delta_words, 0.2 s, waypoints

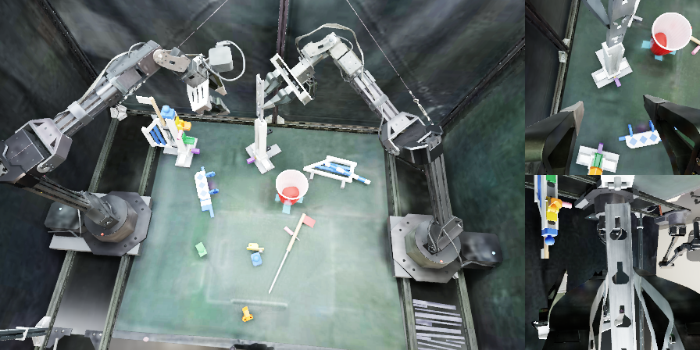R 9 662 514, -75 51 -42, 50 4 -86, 24. L -89 654 509, 56 82 9, 15 0 -99, 60. Camera 984, 1 91 42, 100 -1 0

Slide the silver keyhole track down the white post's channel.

R left 2 down 12 away 1 tipnear 2 close 24 L right 0 tipaway 0 open 1
